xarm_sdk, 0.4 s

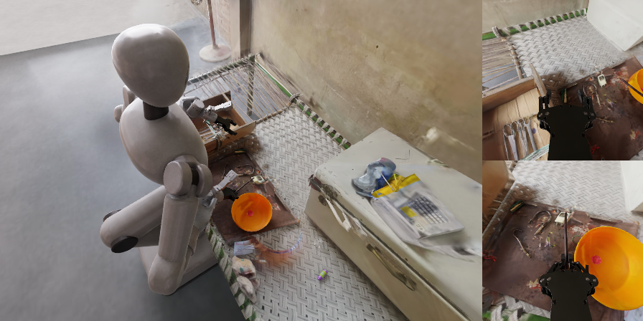R 227 -107 109, 73 15 -67, 20 -98 0, 9. L 410 201 220, 69 -37 -62, -47 -88 0, 68. Camera -70 -630 1181, 32 51 -80, 85 -53 1
right.set_servo_cartesian([227.0, -107.2, 108.7, -180.0, -47.8, 11.4])
right.set_gripper_position(116)
left.set_servo_cartesian([410.0, 200.5, 219.9, 180.0, -51.8, -28.3])
left.set_gripper_position(834)

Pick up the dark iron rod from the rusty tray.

right.set_servo_cartesian([194.6, -68.5, 84.7, -179.6, -49.4, 19.9])
right.set_gripper_position(0)
left.set_servo_cartesian([410.0, 200.6, 219.7, 180.0, -51.8, -28.3])
left.set_gripper_position(849)
